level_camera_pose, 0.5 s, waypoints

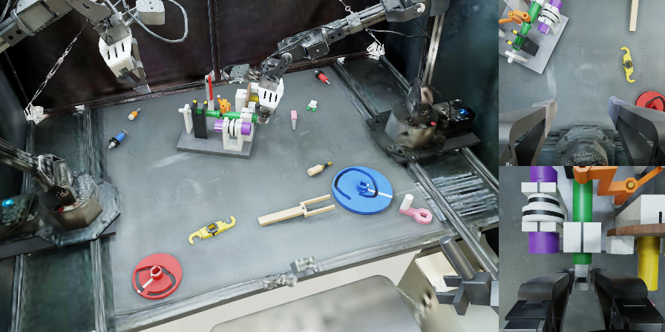R 33 767 876, -26 96 3, 15 1 99, 16. L -221 511 696, 37 92 10, 29 -1 -96, 50. Camera 864, 0 74 67, 100 0 0
R508692469474596503515501599016 L445628424537592510529499404050

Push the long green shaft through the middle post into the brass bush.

R507692469474597503515501599000
